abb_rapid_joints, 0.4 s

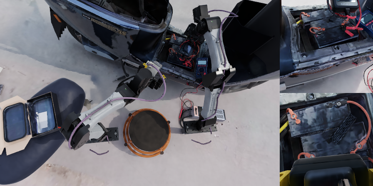R joints 8 129 145 -80 16 40, 508 -283 208, 45 -21 -87, -56 -83 -9, 65. L joints -53 77 59 -6 -8 -5, 279 -17 225, 66 -63 -42, -69 -73 2, 90. Camera -84 137 953, 32 -8 -94, -9 -99 6
T_ROB_R: MoveAbsJ [8.0,129.2,145.4,-80.5,15.5,39.7], vmax, fine, tool0;
T_ROB_R: g_MoveTo 65.1;
T_ROB_L: MoveAbsJ [-53.1,77.3,58.9,-6.4,-8.1,-5.0], vmax, fine, tool0;
T_ROB_L: g_MoveTo 89.5;

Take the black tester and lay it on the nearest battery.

T_ROB_R: MoveAbsJ [4.7,139.1,150.9,-80.6,14.2,39.6], vmax, fine, tool0;
T_ROB_R: g_MoveTo 42.3;
T_ROB_L: MoveAbsJ [-53.1,79.3,58.3,-8.2,-7.9,-4.5], vmax, fine, tool0;
